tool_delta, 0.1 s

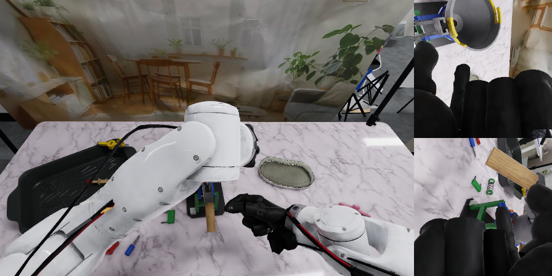R 60 527 247, -98 -13 13, 6 -89 -45, 32, tips -20 -127 187, -5 -172 197, -24 -135 99, -2 -129 88, 10 -129 84. L 37 430 316, -41 91 5, 62 23 75, 31, tips -17 135 199, -4 170 190, -23 135 90, -9 132 79, 7 126 76. Camera 705, 0 73 68, 100 -1 0

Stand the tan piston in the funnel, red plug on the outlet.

R498501499500500500503t500500500i500501500r500500500 L500500500500500500502t501500500i500499500
